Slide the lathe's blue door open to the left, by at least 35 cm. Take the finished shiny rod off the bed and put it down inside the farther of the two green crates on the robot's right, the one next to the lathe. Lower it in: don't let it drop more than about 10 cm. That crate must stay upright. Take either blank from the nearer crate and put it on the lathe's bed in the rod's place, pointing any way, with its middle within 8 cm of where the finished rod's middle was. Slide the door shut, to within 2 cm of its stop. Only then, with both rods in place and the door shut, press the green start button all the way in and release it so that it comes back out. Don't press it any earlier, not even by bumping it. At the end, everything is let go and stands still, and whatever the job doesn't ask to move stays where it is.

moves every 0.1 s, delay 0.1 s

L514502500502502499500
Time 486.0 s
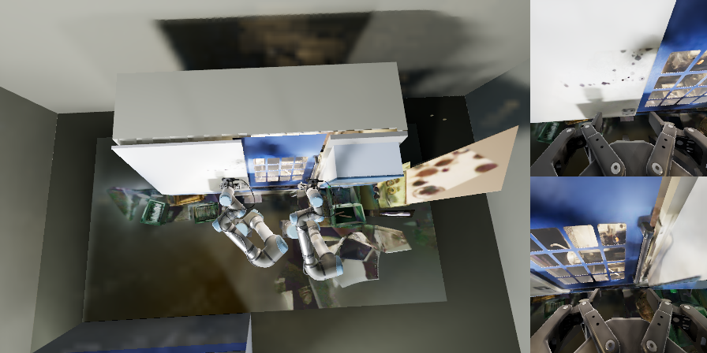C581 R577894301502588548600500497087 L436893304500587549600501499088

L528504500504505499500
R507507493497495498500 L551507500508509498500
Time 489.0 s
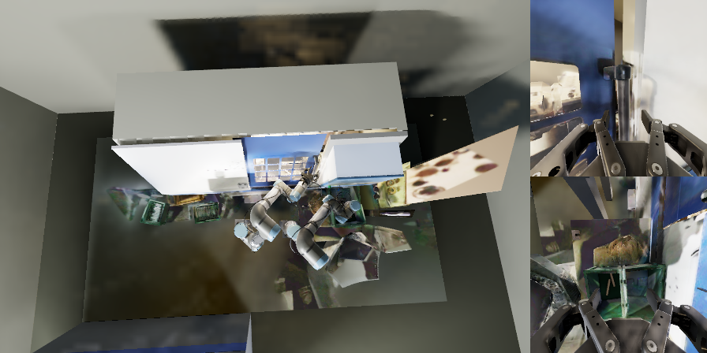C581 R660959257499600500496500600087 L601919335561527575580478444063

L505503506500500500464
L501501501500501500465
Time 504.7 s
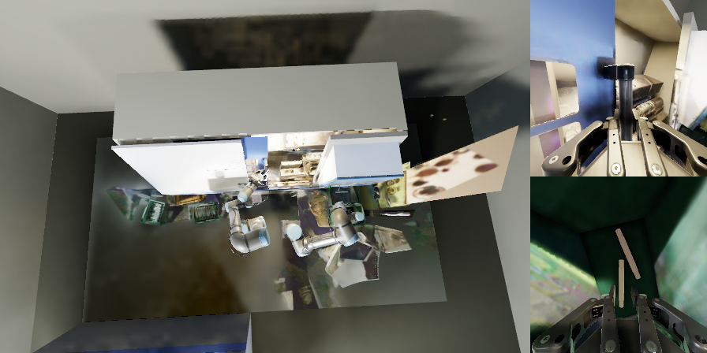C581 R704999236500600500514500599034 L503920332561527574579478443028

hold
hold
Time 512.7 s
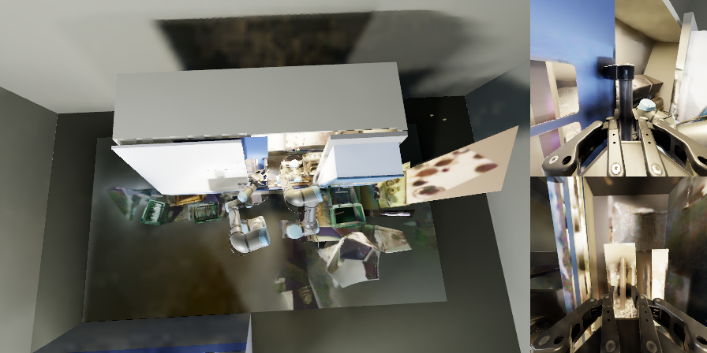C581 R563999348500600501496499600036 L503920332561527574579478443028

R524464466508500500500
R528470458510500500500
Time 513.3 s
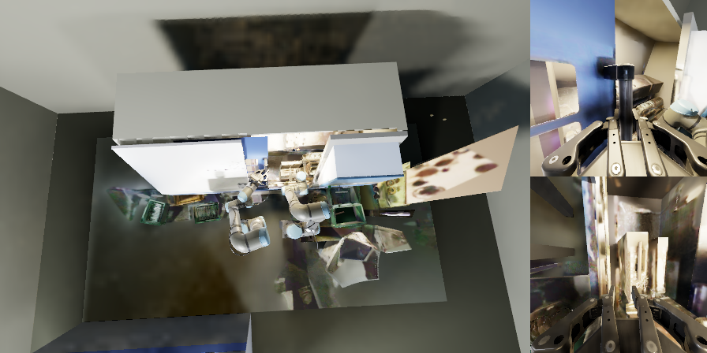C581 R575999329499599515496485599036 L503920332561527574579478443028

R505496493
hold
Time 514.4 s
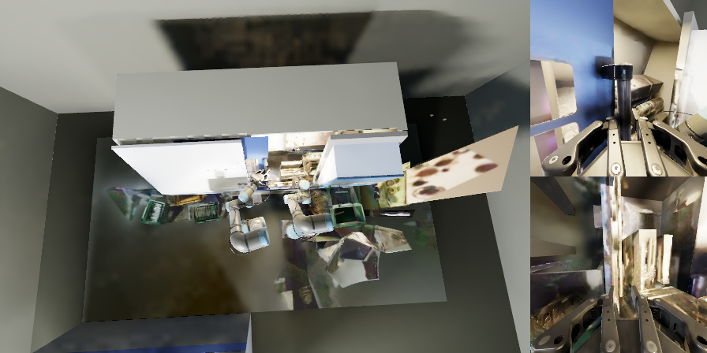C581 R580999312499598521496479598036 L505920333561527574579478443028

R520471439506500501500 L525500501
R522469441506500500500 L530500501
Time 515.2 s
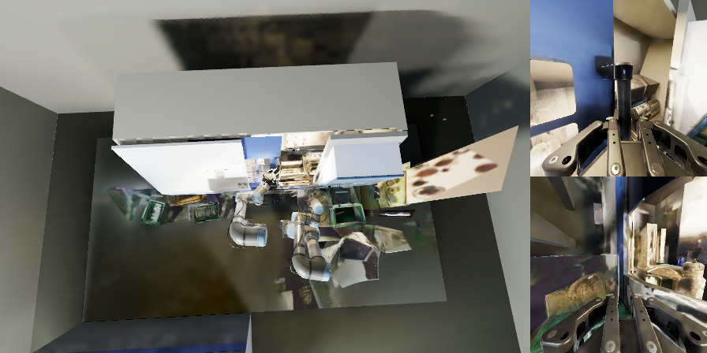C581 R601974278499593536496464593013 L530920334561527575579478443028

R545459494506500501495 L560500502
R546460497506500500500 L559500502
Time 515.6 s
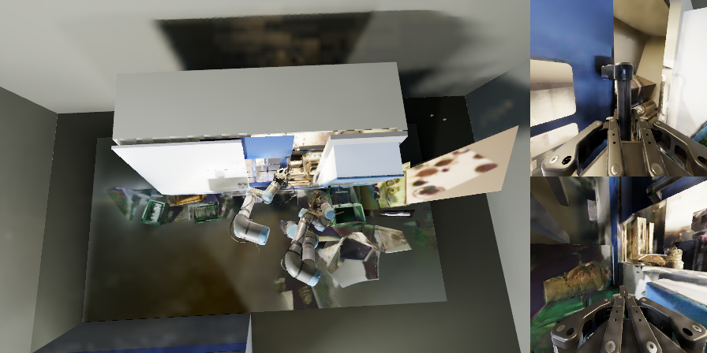C581 R618959276498590544496456590000 L551920335561527575579478443028

R533469505505500500500 L560500503
R526475509504500500500 L560500503
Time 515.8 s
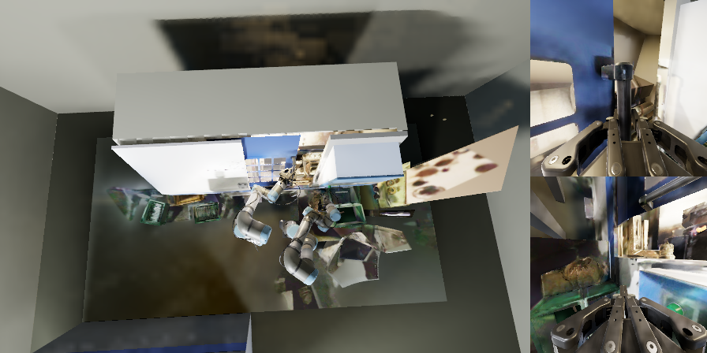C581 R625952276498588547496453588000 L562920336561527575579478443028

R517482514 L559500502
R514485516 L557500502
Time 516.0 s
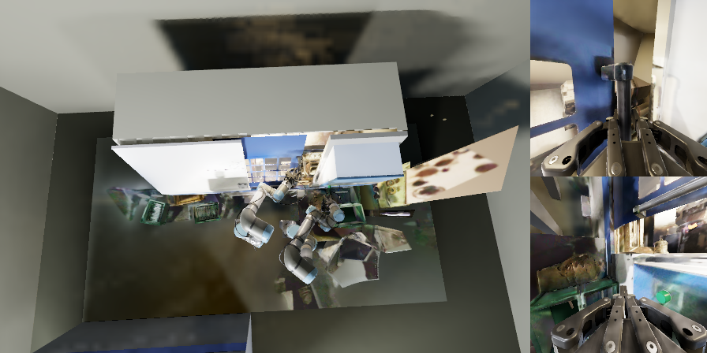C581 R629948278498587549496451587000 L573920336561527575579478443028

R508489520501500501500 L553501502
R505490523 L549501501
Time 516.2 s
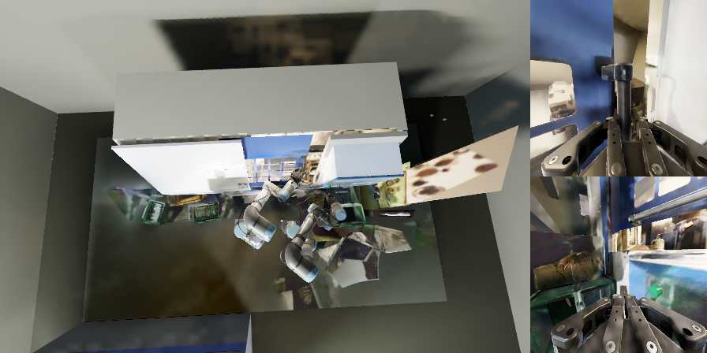C581 R632946280498587549496451587000 L583920337561527575579478443028

R503492525 L543501501
R503492525 L538501501
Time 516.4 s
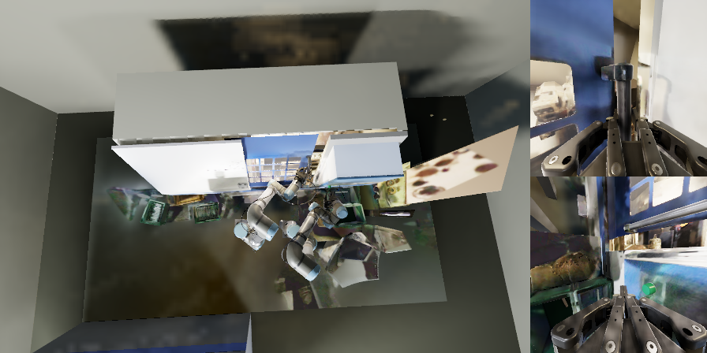C581 R632944285498587550496450587000 L592920337561527575579478443028

R502494522 L532501501
R501495519 L528501500
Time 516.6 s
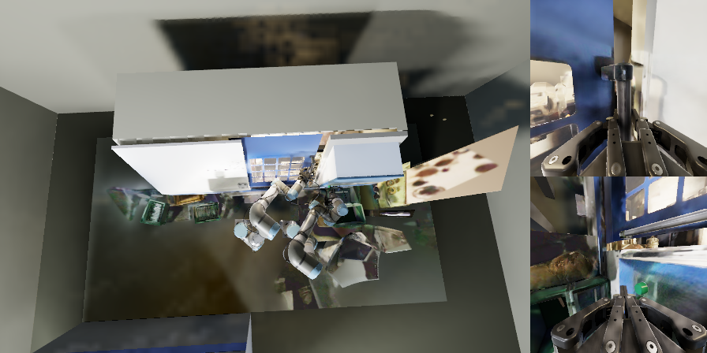C581 R633943289498587550496450587000 L598920337561527575579478443028

R501497511 L521501500
R501498505 L518501500
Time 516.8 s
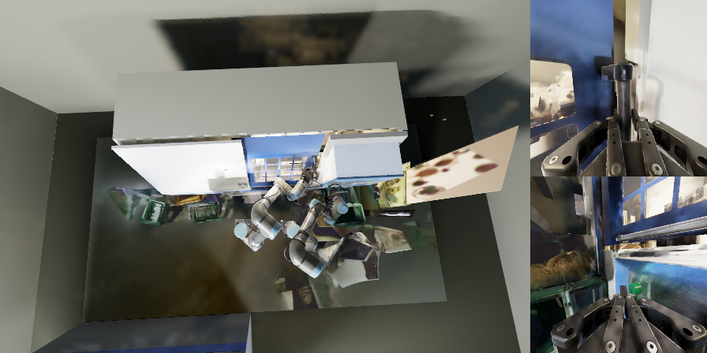C581 R633942292498587550496450587000 L603920338561527575579478443028

L510501500
L505501499
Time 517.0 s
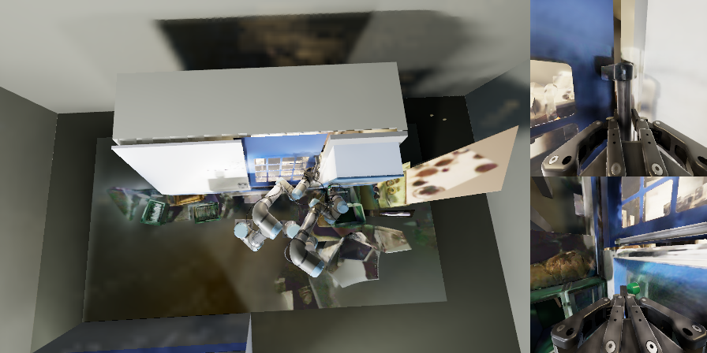C581 R633942293498587550496450586000 L605920338561527574579478443028

hold
hold
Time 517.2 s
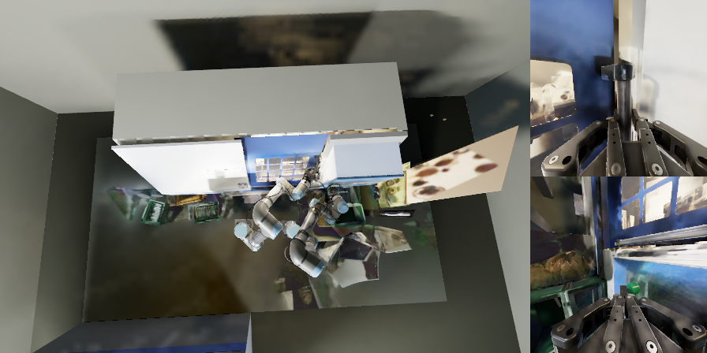C581 R633942293498587550496450586000 L606920338561527574579478443028

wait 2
R500500501 L500500500500500500521
R500500502 L500500500500500500521
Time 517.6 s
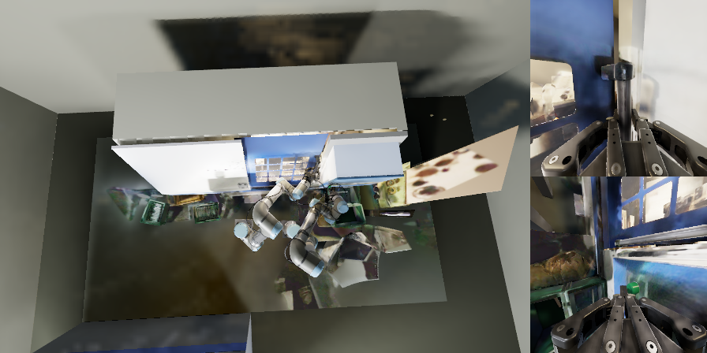C581 R633942293498587550496450586000 L606920338561527574579478443028

R500500503 L500500500500500500520
R500500503 L500500500500500500506
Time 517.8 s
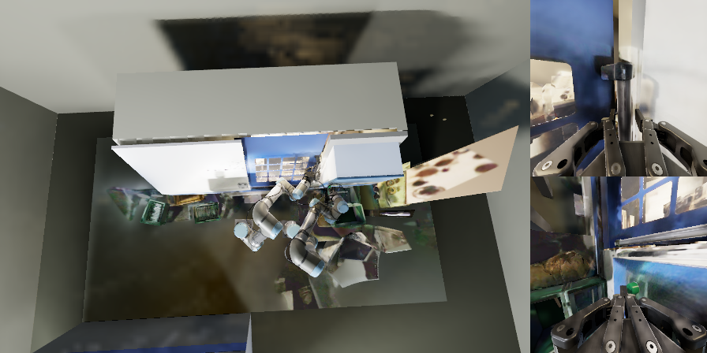C581 R633942293497587550496450587000 L606920338561527574579478443045

R500500503
R500500503
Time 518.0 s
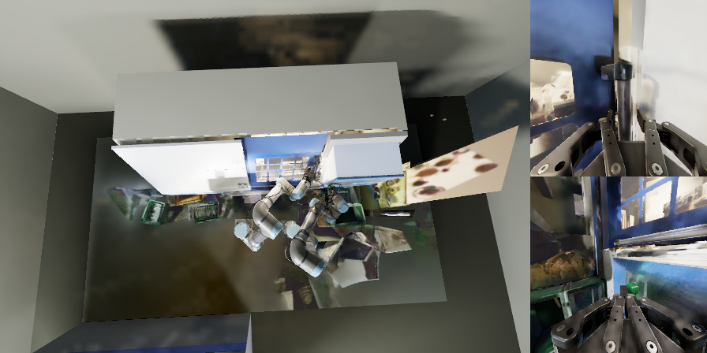C581 R633942294497587550496450587000 L606920337561527574579478443048

R500500503
R500500503
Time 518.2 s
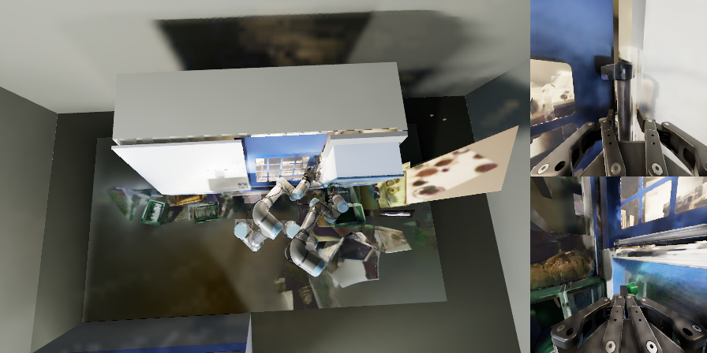C581 R633942294497587550496450587000 L606920337561527574579478443048

R500500503
R500499503
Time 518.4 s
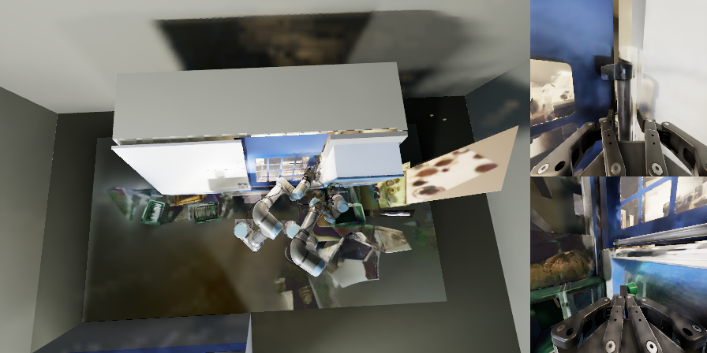C581 R633942294497587550496450587000 L606920337561527574579478443048

R500499502
R499499502
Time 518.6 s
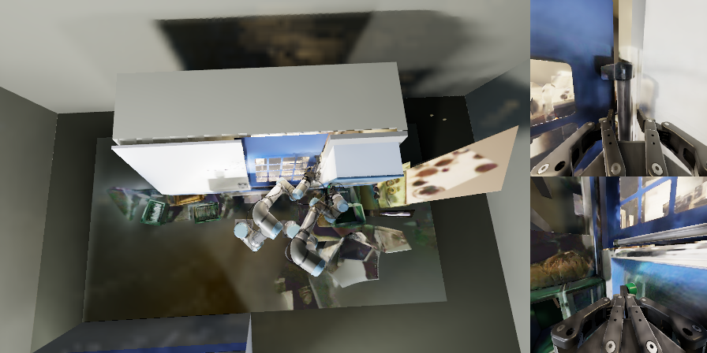C581 R633942295497587550496450587000 L606920337561527574579478443048

R499500502
R499500502
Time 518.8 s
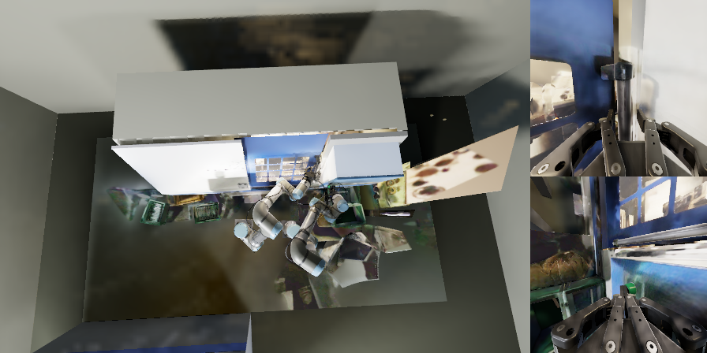C581 R633942295498587550496450587000 L606920337561527574579478443048

R500500502
R500500502
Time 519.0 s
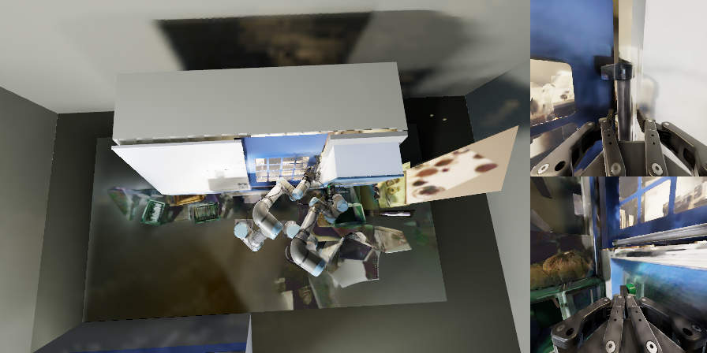C581 R633942295497587550497450587000 L606920337561527574579478443048

R500500502
R500500502
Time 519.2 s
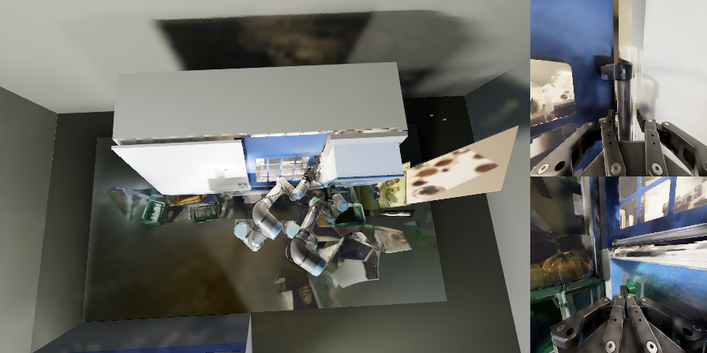C581 R633942296497587550496450587000 L606920337561527574579478443048

R500499502
R500499503
R500500500
hold
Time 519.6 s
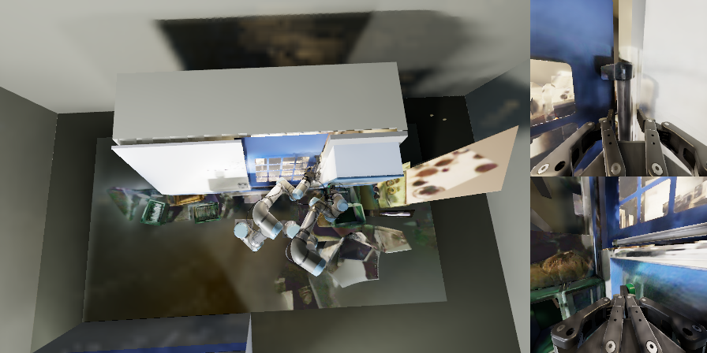C581 R633942296498587550497450587000 L606920337561527574579478443048

R500500499
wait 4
R501500490 L493497491
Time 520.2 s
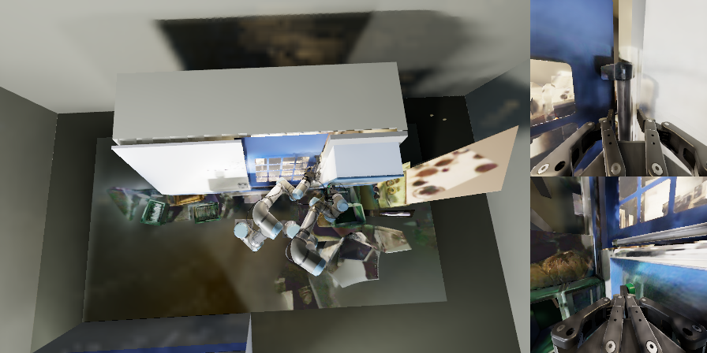C581 R633942296498587550496450586000 L606920337561527574579478443048

R503500480 L486494482
R508501466 L473489472500500500540
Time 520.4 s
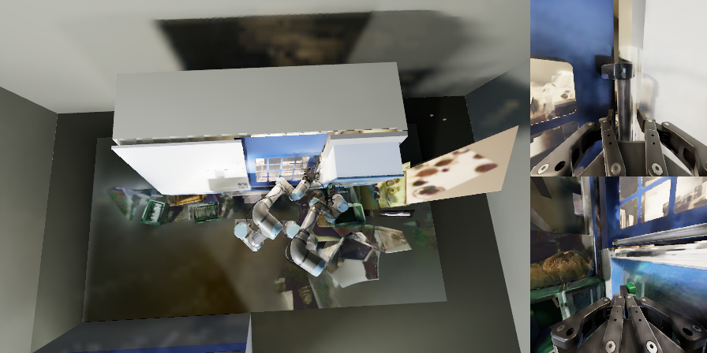C581 R634942294498586550496450586000 L605920336561527574579478443048

R511503459 L466487468500500500540
R516505456499500500540 L459486467500500500539
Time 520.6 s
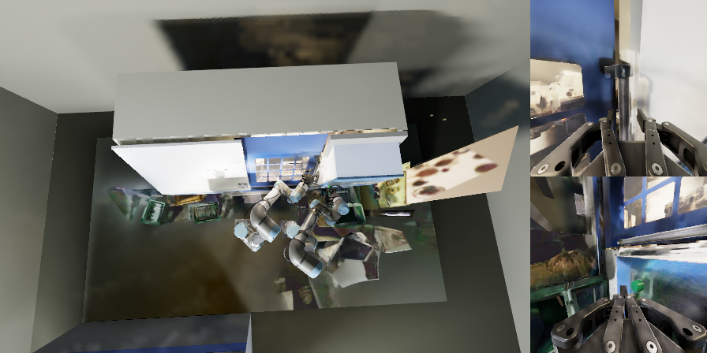C581 R635942288498586550496450586000 L600918331561528574579478443055

R518507457499500500540 L458487469501500500525
R516506466500500500540 L465489476501500500512
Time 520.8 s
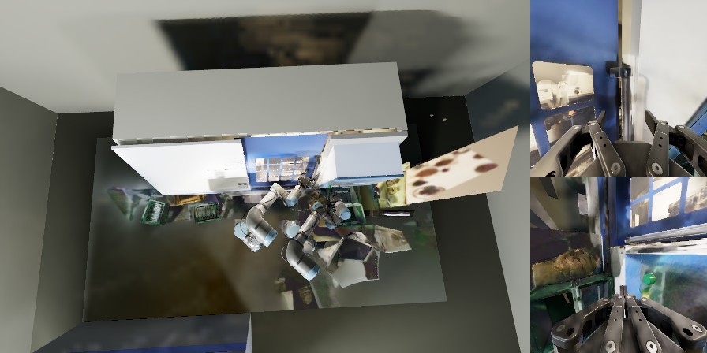C581 R638943279498587550496450587006 L592916324561528574579478443082

R512505474500500500540 L473492482
R505503487500500501540 L486495491
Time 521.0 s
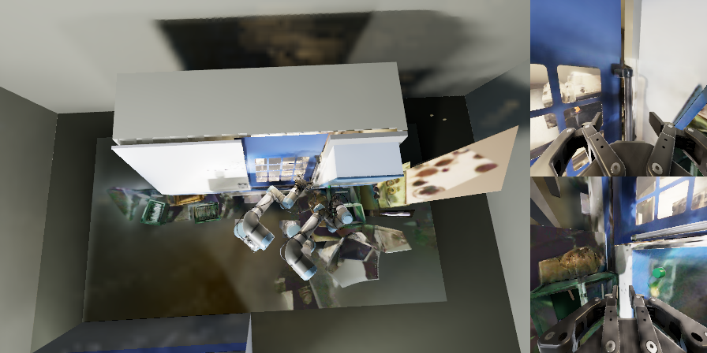C581 R641944273498587550496450587031 L586914320561527574579478443087

R502502495499500501540 L494498496
R500500500500500500538
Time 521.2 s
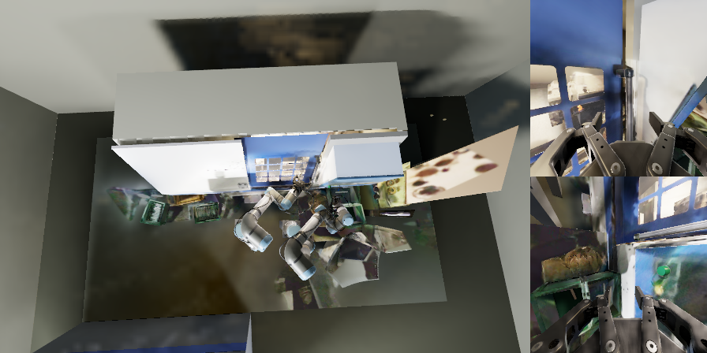C581 R642944271497587550496450587055 L583914319561527574579478443087

R501500500500500500526
R500500500500500500514
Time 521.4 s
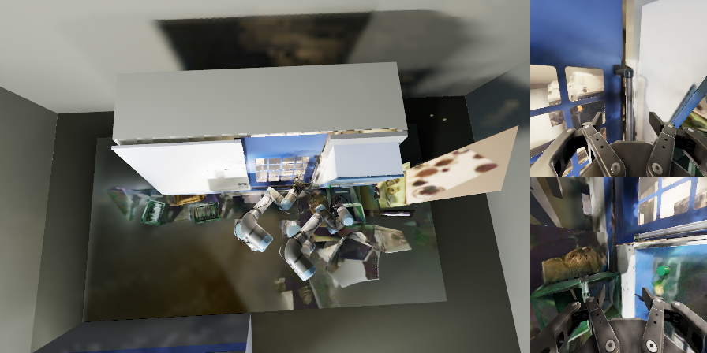C581 R642944271497587550496450587080 L583914318561527574579478443087

hold
hold
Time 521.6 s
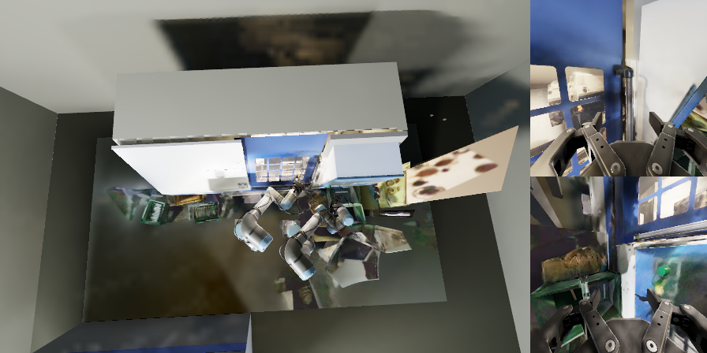C581 R642944271497587550496450587087 L583914319561527574579478443087

hold
hold
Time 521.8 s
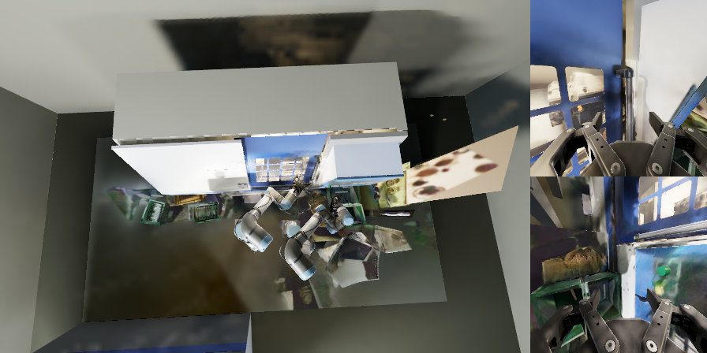C581 R642944271497587550496450587087 L583914319561527574579478443087

hold
hold
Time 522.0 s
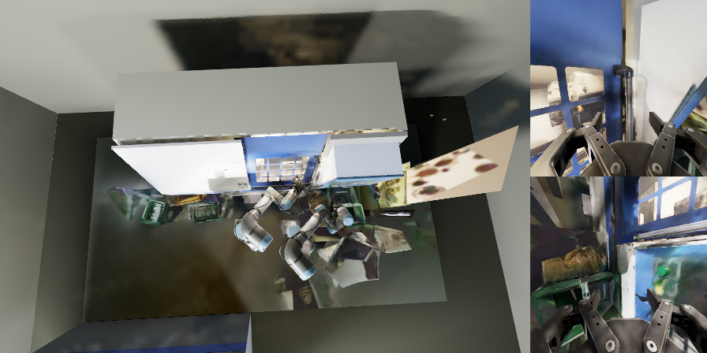C581 R642944271497587550496450587087 L583914318561527574579478443087

hold
hold
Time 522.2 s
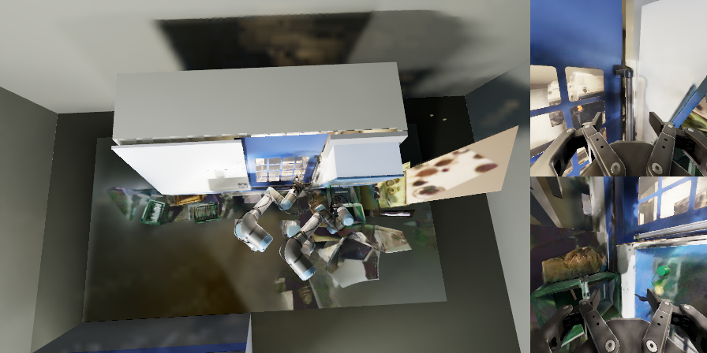C581 R642944271497587550496450587087 L583914318561527574579478443087

hold
hold
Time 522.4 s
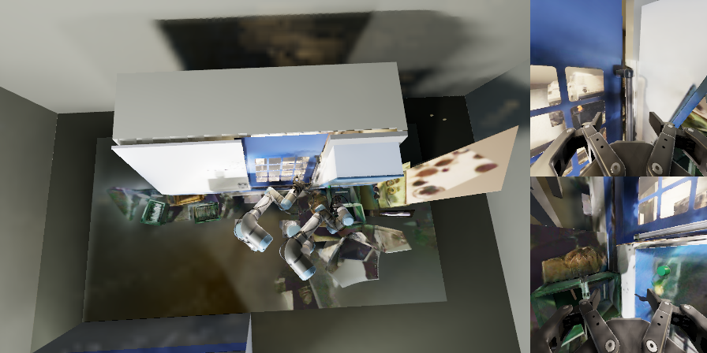C581 R642944271497587550496450587087 L583914318561527574579478443087

hold
hold
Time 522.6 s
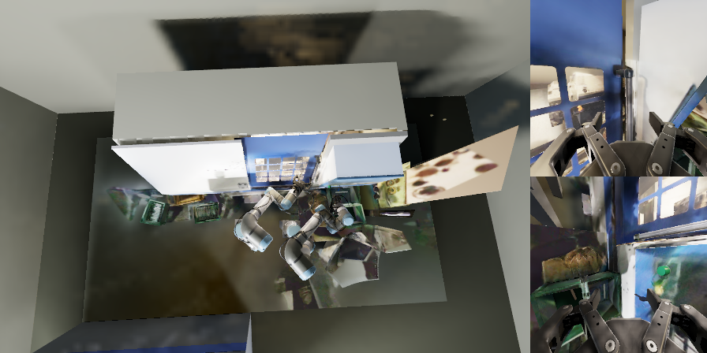C581 R642944271497587550496450587087 L583914318561527574579478443087

hold
hold
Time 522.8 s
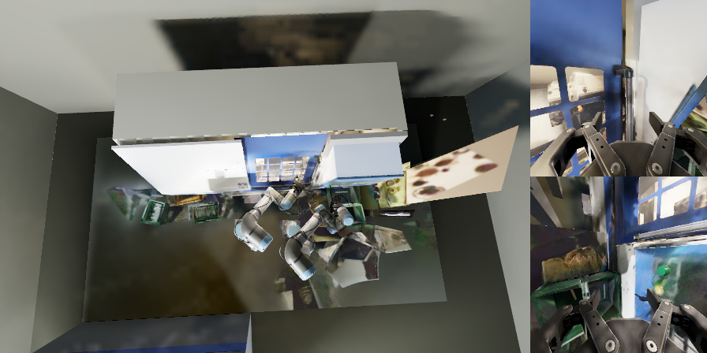C581 R642944271497587550496450587087 L583914318561527574579478443087

done
